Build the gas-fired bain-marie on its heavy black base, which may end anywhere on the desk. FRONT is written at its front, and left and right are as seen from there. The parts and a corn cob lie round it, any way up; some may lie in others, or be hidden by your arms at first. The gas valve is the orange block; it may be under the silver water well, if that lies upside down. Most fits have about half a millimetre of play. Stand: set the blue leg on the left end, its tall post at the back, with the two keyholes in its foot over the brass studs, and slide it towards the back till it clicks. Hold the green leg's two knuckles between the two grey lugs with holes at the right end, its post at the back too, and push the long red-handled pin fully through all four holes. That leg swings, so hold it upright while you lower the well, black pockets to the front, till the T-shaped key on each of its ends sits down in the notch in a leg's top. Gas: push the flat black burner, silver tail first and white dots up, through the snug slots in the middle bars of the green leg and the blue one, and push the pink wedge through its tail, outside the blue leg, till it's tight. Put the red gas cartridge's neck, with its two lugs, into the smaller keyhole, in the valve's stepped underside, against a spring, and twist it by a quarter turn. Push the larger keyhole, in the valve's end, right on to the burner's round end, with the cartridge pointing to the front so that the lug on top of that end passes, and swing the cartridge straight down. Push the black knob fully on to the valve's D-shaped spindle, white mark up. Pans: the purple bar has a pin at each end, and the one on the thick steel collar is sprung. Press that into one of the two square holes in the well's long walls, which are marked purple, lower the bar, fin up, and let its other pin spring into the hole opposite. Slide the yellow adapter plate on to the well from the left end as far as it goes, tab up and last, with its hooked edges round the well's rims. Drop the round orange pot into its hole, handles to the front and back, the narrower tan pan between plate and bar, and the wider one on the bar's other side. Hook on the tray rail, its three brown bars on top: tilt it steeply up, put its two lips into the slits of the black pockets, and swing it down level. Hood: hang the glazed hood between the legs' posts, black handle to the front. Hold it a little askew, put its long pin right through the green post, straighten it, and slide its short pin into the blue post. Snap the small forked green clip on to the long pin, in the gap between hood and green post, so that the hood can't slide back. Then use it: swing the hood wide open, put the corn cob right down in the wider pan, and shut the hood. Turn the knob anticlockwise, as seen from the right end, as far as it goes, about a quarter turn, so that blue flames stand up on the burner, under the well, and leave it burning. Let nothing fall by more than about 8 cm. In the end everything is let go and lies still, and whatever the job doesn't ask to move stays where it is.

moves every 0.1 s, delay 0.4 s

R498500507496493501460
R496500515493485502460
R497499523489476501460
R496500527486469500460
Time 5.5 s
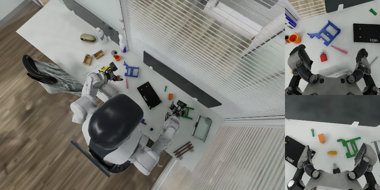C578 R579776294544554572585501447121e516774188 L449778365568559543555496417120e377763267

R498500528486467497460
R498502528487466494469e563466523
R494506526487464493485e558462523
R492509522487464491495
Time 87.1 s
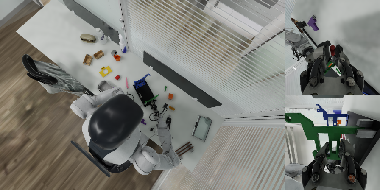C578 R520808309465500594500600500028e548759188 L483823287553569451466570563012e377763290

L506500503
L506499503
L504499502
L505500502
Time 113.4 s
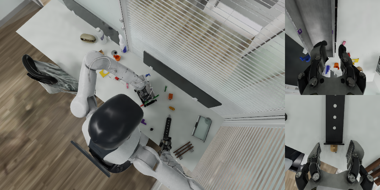C578 R553826216514584553597498477073e563698163 L494779324501600500411501455029e430671342

R500502500500501501460
R497502499500501501460
R495502498500501502460
R495502498500500502460
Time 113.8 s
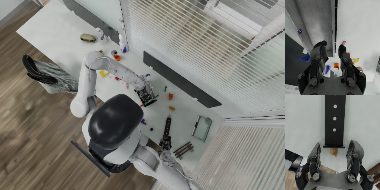C578 R554827217514584553597498478068e563700162 L494779324501600500411501455029e430671342

R495503498500500502460
R495503498
R495502498
R495502498
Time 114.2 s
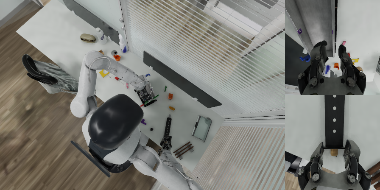C578 R555827218515583554597497477056e563699163 L494779324501600500411501455029e430671342

R495503498
R495503498
R495502498
R495502498
R495503498
R495492498
R495480498
R498467501
R501460503
R500474502
R500491502
R500498502
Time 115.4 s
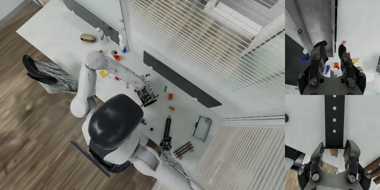C578 R553821216513584552597499477056e563693165 L494779324501600500411501455029e430671342

R500498503
R500498503
R500498503
R501498502
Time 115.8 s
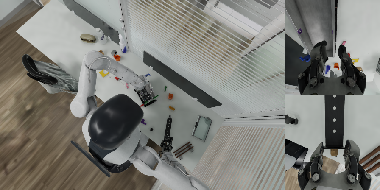C578 R553814216513584553597499477056e564686169 L494779324501600500411501455029e427671343

R501499502
R500499502
R500499502
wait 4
R496502515504493502490 L488501502499495493495
R491505528508485505490 L476502504499490487495
R490503539508476504490 L457503503491485481500
R491500547507470501490 L447503501484483475500
R497495546504473497490 L446510500480480473500
R503493539501478493490 L452515496477480472500
R503492527499484494490 L463517494480482476500
R502492518498489496490 L471519493483483480500
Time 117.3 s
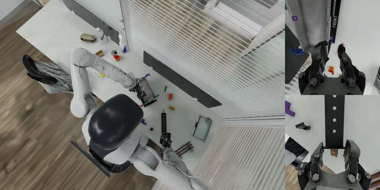C578 R547814233488577563599507511056e564690167 L480779327529596493424519438025e397679342

R500491513497489496490 L482514492489489486500
R498489513496488496490 L487512495493492491500
R500493508497493497490 L495512492494491486500
R501497504 L497518488492488481500
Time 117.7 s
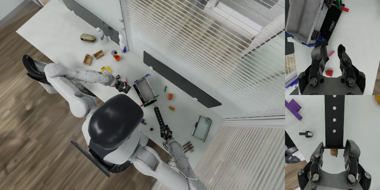C578 R547811245478579558594500535056e564694166 L466784325564574481449523417025e357699328

L507531481489483476500
L517541479488481472500
R501501498 L537542478486477465500e509615427
R501501498 L550545474483477463500e532620423
